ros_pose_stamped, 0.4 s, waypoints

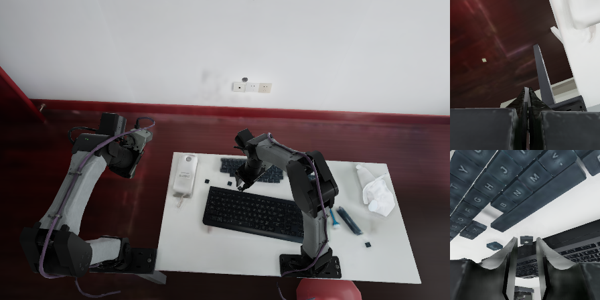R 282 -85 17, -6 6 -100, -72 -69 0, 22. L 240 286 180, 30 -15 -94, -44 -90 1, 0. Camera -135 -7 988, 51 -1 -86, 3 -100 2
right_pose: {position: {x: 0.2816, y: -0.0846, z: 0.0167}, orientation: {x: -0.920, y: 0.390, z: 0.040, w: 0.018}}
right_gripper: {position: 0.0224}
left_pose: {position: {x: 0.2402, y: 0.2858, z: 0.1805}, orientation: {x: 0.960, y: -0.223, z: 0.165, w: 0.042}}
left_gripper: {position: 0.0000}

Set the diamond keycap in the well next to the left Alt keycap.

right_pose: {position: {x: 0.2826, y: -0.0849, z: 0.0187}, orientation: {x: -0.919, y: 0.393, z: 0.037, w: 0.016}}
right_gripper: {position: 0.0101}
left_pose: {position: {x: 0.2401, y: 0.2861, z: 0.1811}, orientation: {x: 0.960, y: -0.224, z: 0.166, w: 0.039}}
